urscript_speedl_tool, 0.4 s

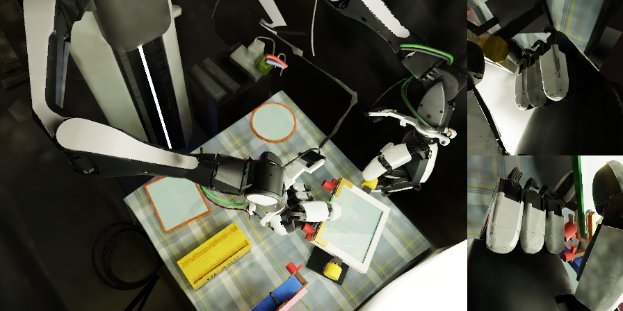R 195 791 246, 85 29 -45, 26 -96 -13, 18, tips 45 93 66, 46 49 71, 24 75 6, 38 73 -9, 50 73 -26. L 287 803 321, -65 11 -76, 42 88 -23, 25, tips 38 -97 71, 39 -45 74, 23 -73 11, 38 -72 -3, 48 -73 -18. Camera 924, 0 90 43, 100 0 0

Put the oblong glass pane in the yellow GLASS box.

speedl(in_tool([0.002, 0.000, -0.006, 0.00, 0.01, -0.01]), a=5) # right
rq_move(255) # right
set_thumb([0.000, -0.016, -0.005]) # right
set_index([-0.002, 0.016, -0.006]) # right
set_middle([0.000, 0.000, 0.000]) # right
set_ring([0.000, 0.000, 0.000]) # right
set_little([0.000, 0.000, 0.000]) # right
speedl(in_tool([0.000, 0.000, 0.000, 0.00, 0.00, 0.00]), a=5) # left
rq_move(255) # left
set_thumb([0.000, 0.000, 0.000]) # left
set_index([0.000, 0.000, 0.000]) # left
set_middle([0.000, 0.000, 0.000]) # left
set_ring([0.000, 0.000, 0.000]) # left
set_little([0.000, 0.000, 0.000]) # left
